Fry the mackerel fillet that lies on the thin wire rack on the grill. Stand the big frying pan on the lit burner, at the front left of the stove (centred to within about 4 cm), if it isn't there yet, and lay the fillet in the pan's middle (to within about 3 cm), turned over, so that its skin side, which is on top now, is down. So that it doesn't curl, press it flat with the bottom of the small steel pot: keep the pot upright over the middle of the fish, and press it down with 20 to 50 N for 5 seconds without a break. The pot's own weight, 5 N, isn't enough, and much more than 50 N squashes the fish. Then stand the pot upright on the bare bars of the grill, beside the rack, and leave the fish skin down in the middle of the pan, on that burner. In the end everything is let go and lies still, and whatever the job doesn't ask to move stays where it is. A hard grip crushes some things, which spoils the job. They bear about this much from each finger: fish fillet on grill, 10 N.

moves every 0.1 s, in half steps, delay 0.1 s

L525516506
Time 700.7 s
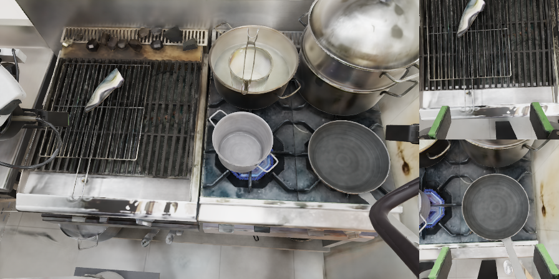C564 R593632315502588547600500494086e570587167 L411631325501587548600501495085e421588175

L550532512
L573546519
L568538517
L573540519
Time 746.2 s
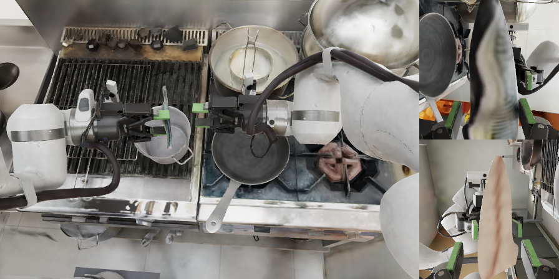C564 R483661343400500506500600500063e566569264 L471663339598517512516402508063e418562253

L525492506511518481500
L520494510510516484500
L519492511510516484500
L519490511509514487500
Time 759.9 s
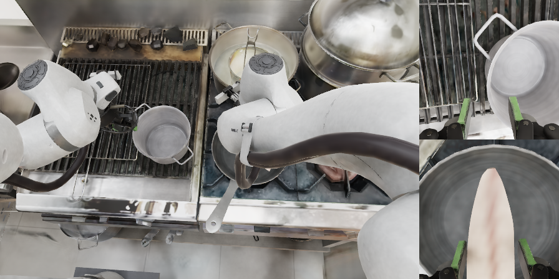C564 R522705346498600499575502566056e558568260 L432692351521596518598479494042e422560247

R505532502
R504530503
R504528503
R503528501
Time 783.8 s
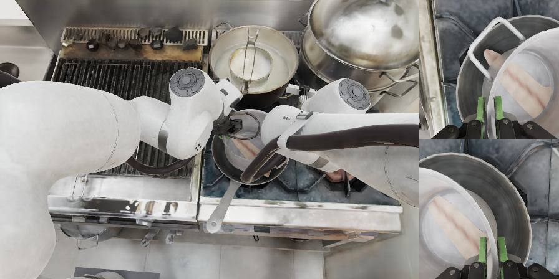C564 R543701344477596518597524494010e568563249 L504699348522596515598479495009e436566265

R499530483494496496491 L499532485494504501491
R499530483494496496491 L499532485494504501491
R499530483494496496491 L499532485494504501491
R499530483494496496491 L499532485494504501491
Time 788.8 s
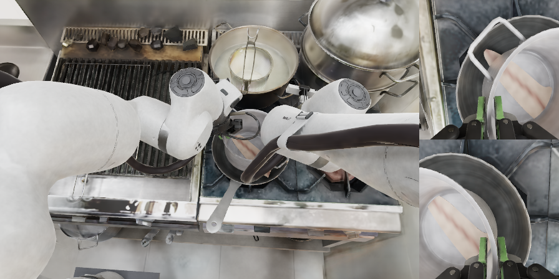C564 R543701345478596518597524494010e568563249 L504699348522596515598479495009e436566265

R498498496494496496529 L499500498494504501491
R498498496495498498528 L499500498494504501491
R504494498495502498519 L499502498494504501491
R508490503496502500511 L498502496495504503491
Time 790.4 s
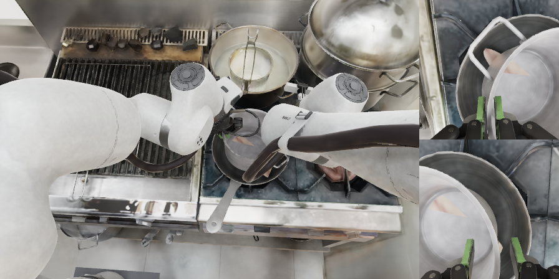C564 R543701345479597515597522495039e569562247 L504699348522597512598479495009e436567266

R517428483 L498502496
R522412481 L498502496
R523406478502502499500 L498502496
R522416476 L498502496
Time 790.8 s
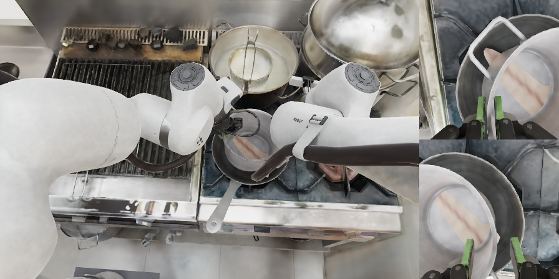C564 R546690343479597514598521495039e573561239 L504699348522597512598479495009e436567266

R532412474503502488500 L498468496
R542410471503500479500 L498434496
R553404471504500467500 L493404499
R556400469506502462500 L486380502
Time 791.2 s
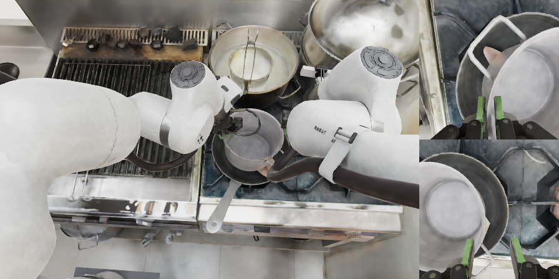C564 R552678341487598515599514495039e577560228 L504698347521597510598479495009e436566264

R539428479505502473500 L459390517510498498491
R519456489504502485500 L435402531516498497491
R503484496502500495500 L415424536518496496491
R496502502 L398444532518496496491
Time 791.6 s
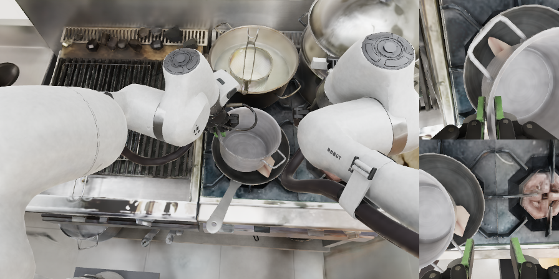C564 R559666337500598517600501494039e578561216 L498690346520598508598480493009e433563257

R493508503 L395454530518494496491
R491508504 L395454530520494495491
R492506506 L423450529521496497491
R493504508 L421452530521496497491
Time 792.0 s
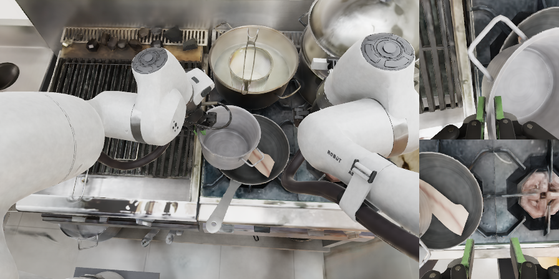C564 R558667336501599517600500494039e578561216 L484690347521597509598480493009e430562253

R494504507 L413456532521494497491
R497502508 L401460533521494497491
R498500510 L420460531521494497491
R498498510 L414462529519494498491
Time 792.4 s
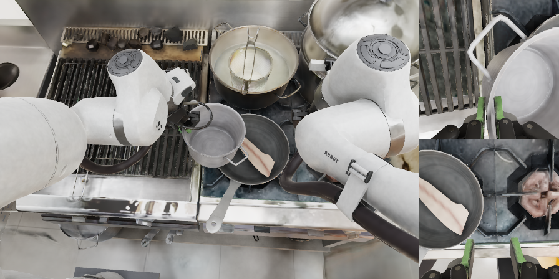C564 R558668336501599516600500494039e578561216 L473690349521597511598479493009e428561250

R498496510 L412464528519494498491
R498498505 L401464529520494500491
R497498504 L418464528520494500491
L413464527520494500491
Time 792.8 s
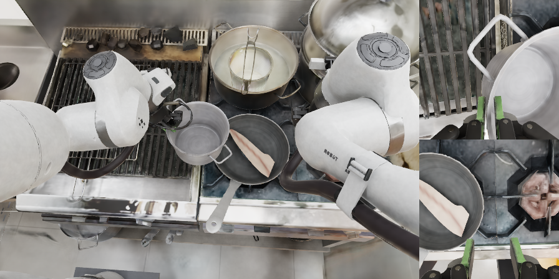C564 R558667337501598517600500494039e578561217 L462691350522597513598479493009e426561249

L409466527520496500491
L399466530520496500491
L420460531520494500491
L419462534522494499491
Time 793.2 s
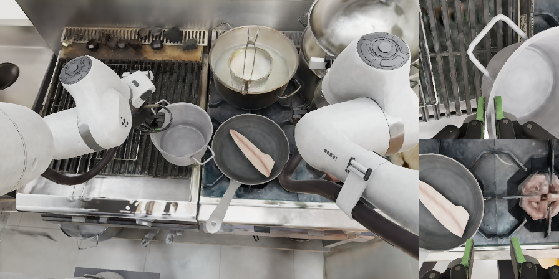C564 R558667337501598517600500494039e578561217 L450693350522597514598479493009e425561249

L420466536522494499491
L428468534522494499491
L438488532520494500491
L451510532518494500491
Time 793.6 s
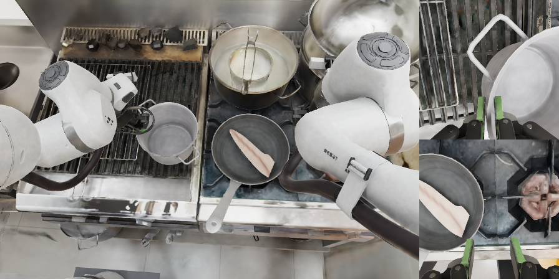C564 R558667337501598517600500494039e578561217 L440695351523596517597478492009e423561250

L467526533516494501491
L478532533514496502491
L486524535512496503491
L491514537512496503491
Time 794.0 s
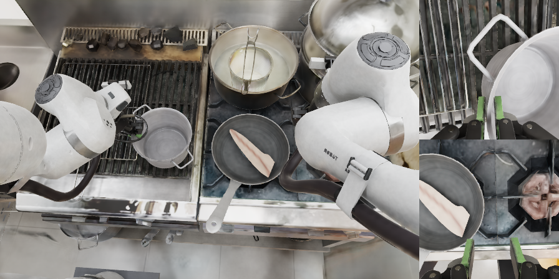C564 R558667337501598517600500494039e578561217 L437703349523596518597478492009e424562255

L492502544514494502491
L494492547514494502491
L493490545514494502491
L491496542512496503491
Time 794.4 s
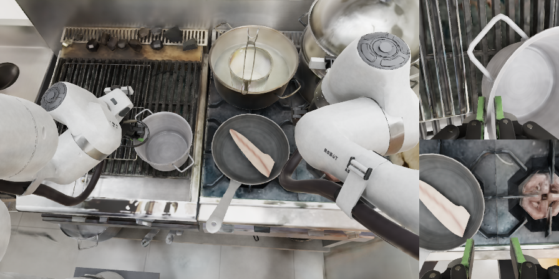C564 R558667337501598517600500494039e578561217 L438707350524595519597477492009e424563259

L490498540511496506491
L489502538511496506491
L489506538510494506491
L490506536510494506491
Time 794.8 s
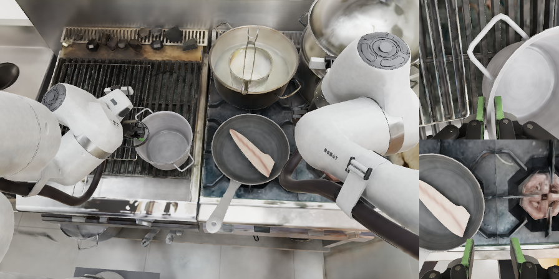C564 R558667337501598517600500494039e578561217 L438707350525595520597477491009e425563260

L489504534509494505491
L489502532507494506491
L489502532507494506491
L489502532507494506491
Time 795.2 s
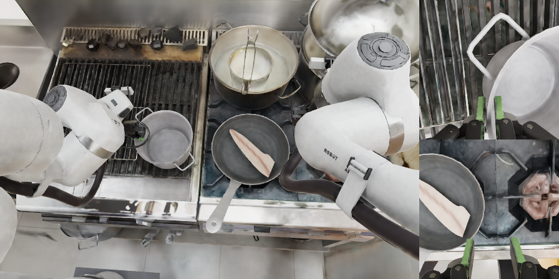C564 R558667337501598517600500494039e578561217 L438708351525595521597476492009e425564261

L489502532507494506491
L489502532507496506491
L489502532507496506491
L488502530507496506491
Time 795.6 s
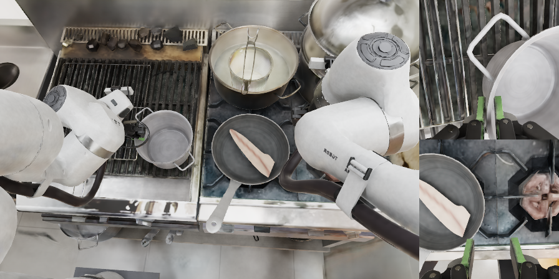C564 R558667337501598517600500494039e578561217 L438708351525594521597476492009e425564261

L488502530507496506491
L488502530505496506491
L488502530505496506491
L488502530505496506491
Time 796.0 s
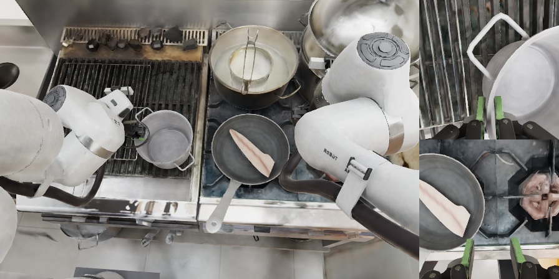C564 R558667337501598517600500494039e578561217 L438708351525594521597476492009e425564261

L488502530505494506491
L494502516504498503491
L500500500500500500491
L500500500500500500533
L500500500500500500533
L498500501500500500533
L494492510504498503523
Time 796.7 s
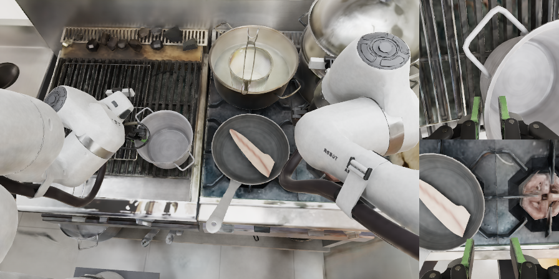C564 R558667337501598517600500494039e578561217 L439709349526595519596475491024e425564261

L493486514505498502514
L492486515505498502505
L492486515505498502500
L495486513
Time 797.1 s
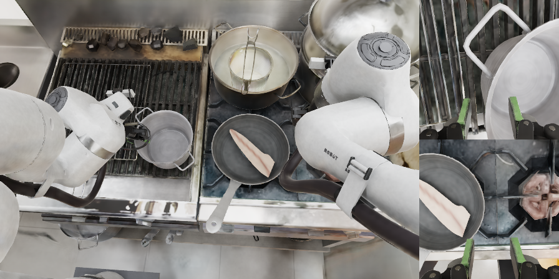C564 R558667337501598517600500494039e578561217 L438709350526595520597476491043e425564262

L497490508
L497492504
L497496499
hold
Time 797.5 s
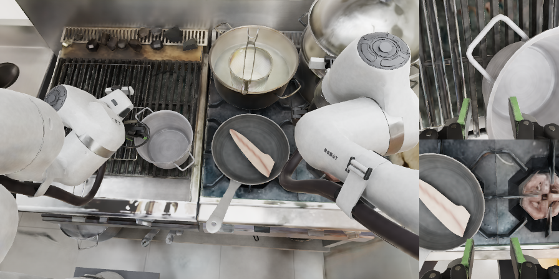C564 R558667337501598517600500494039e578561217 L438708351525594521597476491043e425564261

L498500496
L498502496
L500502496
L492468488
L484436481
L476404472
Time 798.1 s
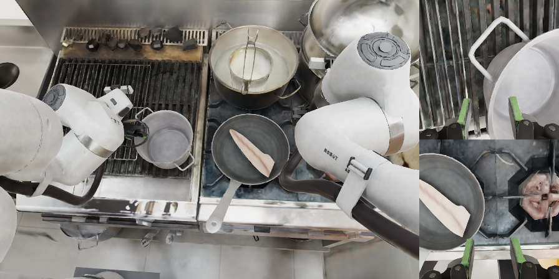C564 R558667337501598517600500494039e578561217 L437707352525594522597477491042e424563259

L471384463
L478410462
L486444467
L495478471
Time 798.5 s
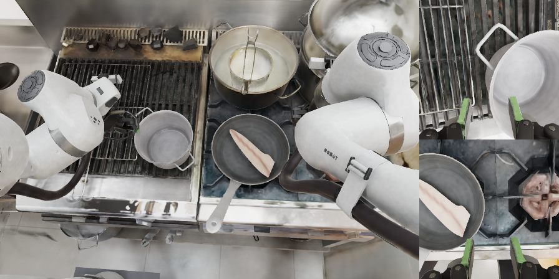C564 R558667337501598517600500494039e578561217 L433691350525594523597477491043e422560246

L501500479
L502506486
L502506490
L501502493
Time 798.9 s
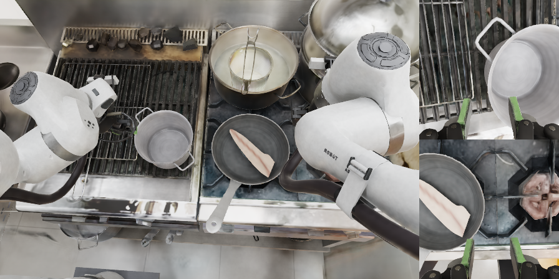C564 R558667337501598517600500494039e578561217 L433691348525594522597476491042e421560242

hold
hold
hold
L505498502
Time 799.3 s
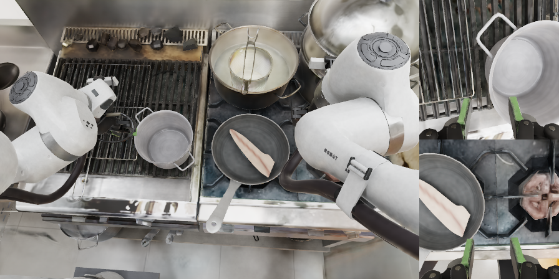C564 R558667337501598517600500494039e578561217 L433692347525595521597476492043e421560242

L505498502
L504498503
hold
hold
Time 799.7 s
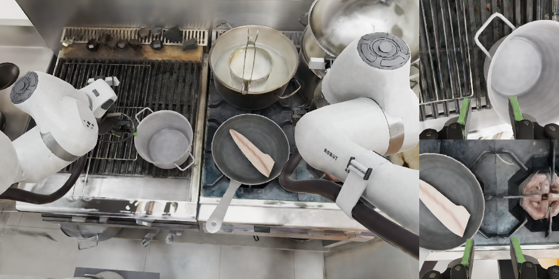C564 R558667337501598517600500494039e578561217 L433692347525595521597476491043e421560242

hold
hold
hold
hold
